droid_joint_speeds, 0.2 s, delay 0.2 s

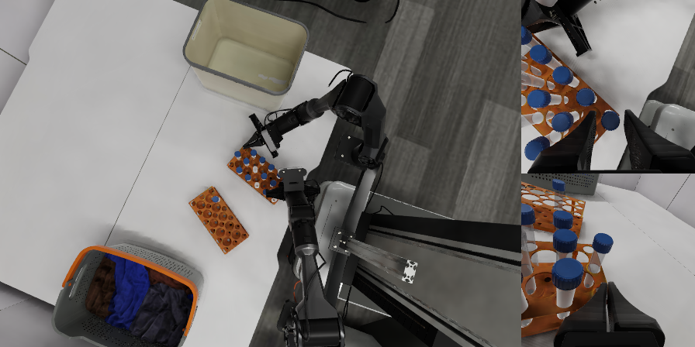R joints -3 115 -37 -58 -58 -4, 384 -177 71, 62 67 -40, 78 -55 29, 0. L joints -65 109 -74 -1 31 0, 203 -111 114, 21 -43 -88, -90 -44 0, 30. Camera 270 8 1033, 3 -12 -99, -92 -39 1

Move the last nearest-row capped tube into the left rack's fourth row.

[-0.01, 0.01, -0.03, -0.05, 0.00, 0.03, 1.00, 0.01, -0.02, 0.00, -0.01, 0.01, 0.02, 0.69]
